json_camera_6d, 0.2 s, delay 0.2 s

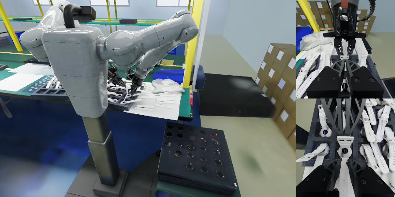R -104 -34 1065, -36 71 61, 30 -53 79, 19. L -164 -85 1050, 78 61 12, -29 53 -80, 0. Camera 612, 0 -83 -56
{"right": {"position": [-0.104, -0.034, 1.065], "rotation": [-0.884, -0.467, 0.015, 0.295, -0.532, 0.794], "gripper": 0.019}, "left": {"position": [-0.164, -0.085, 1.050], "rotation": [0.552, -0.587, -0.592, -0.289, 0.531, -0.796], "gripper": 0.000}}

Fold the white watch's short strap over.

{"right": {"position": [-0.107, -0.030, 1.065], "rotation": [-0.887, -0.462, 0.015, 0.290, -0.531, 0.796], "gripper": 0.000}, "left": {"position": [-0.157, -0.079, 1.051], "rotation": [0.552, -0.587, -0.593, -0.290, 0.532, -0.796], "gripper": 0.000}}
